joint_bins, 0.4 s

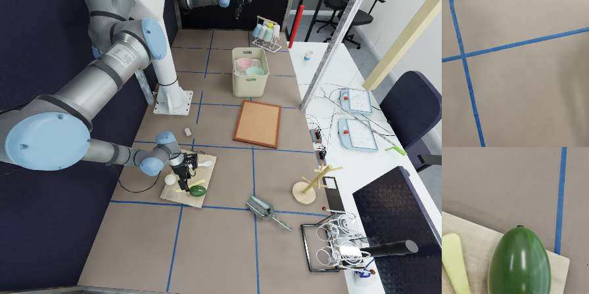R joints 18 -137 117 -39 83 67, 233 -719 106, 25 -30 -92, 11 -94 33, 87. L joints -86 -90 -114 -71 -136 6, 467 690 317, 0 0 -100, -21 -98 0, 87. Camera 425 -1094 1037, -3 56 -83, 100 6 0

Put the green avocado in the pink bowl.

128 133 108 161 115 137 252 128 128 128 128 128 128 255
